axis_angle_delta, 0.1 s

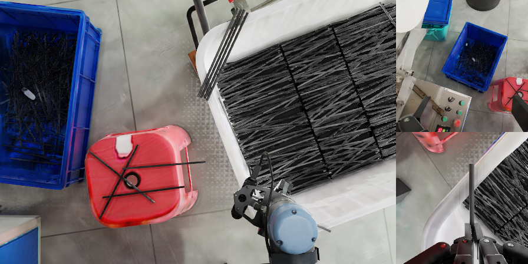R 273 -434 537, -1 0 -100, 72 -70 0, 5. L 381 273 1125, 50 0 -87, -3 -100 -1, 88. Camera 460 -351 1596, 2 2 -100, -34 -94 -2

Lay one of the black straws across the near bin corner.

right position: 0.1 0.0 -0.3; gripper: 0.5
